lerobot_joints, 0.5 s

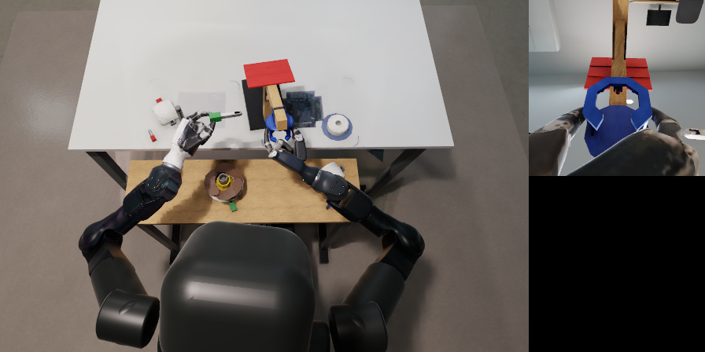R joints -41 -38 46 -15 -137 -1 -9, 489 -62 248, 96 20 20, -20 98 -2, 57, tips -1 78 171, 6 150 175, -6 102 117, -26 105 118, -44 107 116. L joints -34 39 -32 -23 -67 10 35, 479 109 305, 33 -84 44, 94 29 -16, 16, tips -6 85 180, -5 127 183, 9 98 122, 27 101 123, 45 104 119. Camera 12 -37 1085, 37 1 -93, 4 -100 0
{"right_j1.pos": -40.6, "right_j2.pos": -37.5, "right_j3.pos": 45.5, "right_j4.pos": -14.7, "right_j5.pos": -136.9, "right_j6.pos": -0.5, "right_j7.pos": -9.4, "right_grip.pos": 61, "right_thumb_x.pos": -0.5, "right_thumb_y.pos": 78.3, "right_thumb_z.pos": 170.5, "right_index_x.pos": 6.2, "right_index_y.pos": 150.5, "right_index_z.pos": 175.2, "right_middle_x.pos": -6.4, "right_middle_y.pos": 102.4, "right_middle_z.pos": 117.5, "right_ring_x.pos": -26.0, "right_ring_y.pos": 104.9, "right_ring_z.pos": 117.7, "right_little_x.pos": -44.1, "right_little_y.pos": 107.3, "right_little_z.pos": 116.1, "left_j1.pos": -34.4, "left_j2.pos": 38.9, "left_j3.pos": -31.9, "left_j4.pos": -22.6, "left_j5.pos": -66.8, "left_j6.pos": 9.7, "left_j7.pos": 35.1, "left_grip.pos": 18, "left_thumb_x.pos": -6.3, "left_thumb_y.pos": 84.9, "left_thumb_z.pos": 180.2, "left_index_x.pos": -4.6, "left_index_y.pos": 126.7, "left_index_z.pos": 183.0, "left_middle_x.pos": 9.4, "left_middle_y.pos": 98.2, "left_middle_z.pos": 121.7, "left_ring_x.pos": 26.6, "left_ring_y.pos": 101.1, "left_ring_z.pos": 123.5, "left_little_x.pos": 44.6, "left_little_y.pos": 104.2, "left_little_z.pos": 119.4}

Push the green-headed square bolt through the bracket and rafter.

{"right_j1.pos": -40.6, "right_j2.pos": -37.5, "right_j3.pos": 45.5, "right_j4.pos": -14.7, "right_j5.pos": -136.9, "right_j6.pos": -0.5, "right_j7.pos": -9.4, "right_grip.pos": 13, "right_thumb_x.pos": -0.5, "right_thumb_y.pos": 77.9, "right_thumb_z.pos": 170.6, "right_index_x.pos": 6.2, "right_index_y.pos": 150.2, "right_index_z.pos": 175.2, "right_middle_x.pos": -6.4, "right_middle_y.pos": 102.4, "right_middle_z.pos": 117.5, "right_ring_x.pos": -26.0, "right_ring_y.pos": 104.9, "right_ring_z.pos": 117.6, "right_little_x.pos": -44.1, "right_little_y.pos": 107.3, "right_little_z.pos": 116.0, "left_j1.pos": -39.2, "left_j2.pos": 33.3, "left_j3.pos": -37.1, "left_j4.pos": -22.7, "left_j5.pos": -74.0, "left_j6.pos": 9.6, "left_j7.pos": 43.4, "left_grip.pos": 0, "left_thumb_x.pos": -6.2, "left_thumb_y.pos": 84.9, "left_thumb_z.pos": 180.2, "left_index_x.pos": -4.6, "left_index_y.pos": 126.6, "left_index_z.pos": 183.0, "left_middle_x.pos": 9.4, "left_middle_y.pos": 98.2, "left_middle_z.pos": 121.7, "left_ring_x.pos": 26.6, "left_ring_y.pos": 101.1, "left_ring_z.pos": 123.5, "left_little_x.pos": 44.6, "left_little_y.pos": 104.2, "left_little_z.pos": 119.4}
